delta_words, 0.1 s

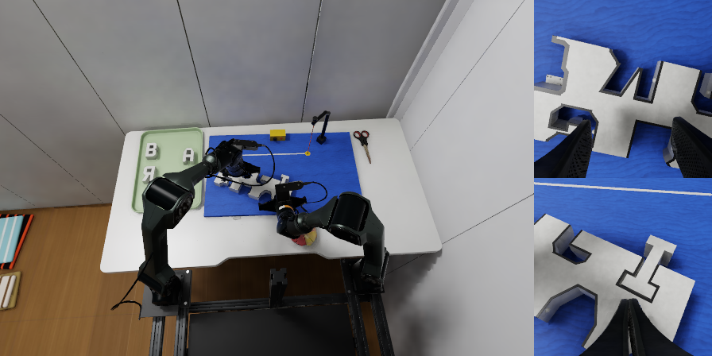R 45 987 466, -11 62 78, 99 -1 15, 0. L -101 963 538, 5 97 25, 99 -2 -11, 53. Camera 1057, 0 88 47, 100 0 0

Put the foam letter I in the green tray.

R right 0 tipaway 0 L right 36 up 2 away 2 cw 3 tipleft 1 open 1
